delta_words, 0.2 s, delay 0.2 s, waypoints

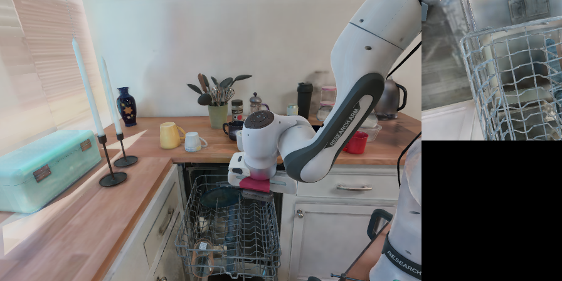R 138 487 609, 10 95 28, -94 0 35, 0. Camera 473, -3 39 92, 100 6 0

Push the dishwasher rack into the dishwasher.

R left 32 down 22 near 29 tipnear 1 ccw 4
